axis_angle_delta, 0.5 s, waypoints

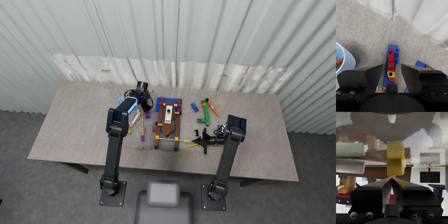R 319 -179 34, 4 93 -35, -100 4 0, 0. L 593 182 125, 53 11 -84, 40 -91 14, 37. Camera -82 -27 1173, 47 2 -88, 4 -100 0

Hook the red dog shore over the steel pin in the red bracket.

right position: 0.0 0.0 0.0; rotation: -0.28 -0.96 0.01 0.1
left position: -0.1 -0.2 -1.7; rotation: 0.58 0.53 -0.61 3.4; gripper: 3.7
